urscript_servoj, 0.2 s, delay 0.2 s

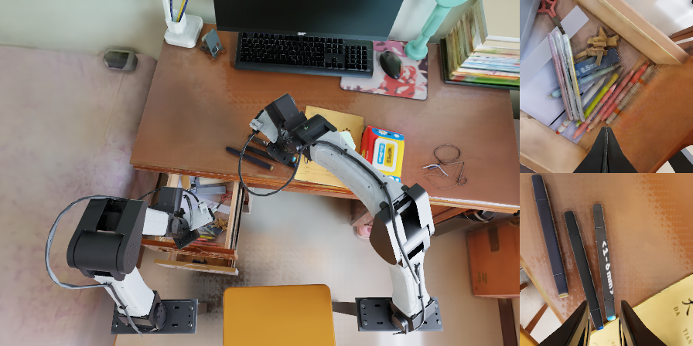R joints 35 127 110 -50 3 -20, 434 -12 96, 36 19 -91, 79 -59 18, 26. L joints -6 111 30 0 11 53, 240 250 -107, 12 -21 -97, -87 -50 1, 0. Camera 42 46 921, 35 -1 -94, -1 -100 0
servoj([0.6187, 2.2093, 1.9243, -0.8732, 0.0475, -0.3542]) # right
rq_move(189) # right
servoj([-0.1093, 1.9397, 0.5172, -0.0045, 0.1996, 0.9224]) # left
rq_move(255) # left

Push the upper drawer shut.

servoj([0.5481, 1.9649, 1.7309, -0.9032, 0.0334, -0.2978]) # right
rq_move(190) # right
servoj([-0.2150, 1.6894, 0.4245, -0.2058, 0.0910, 0.9726]) # left
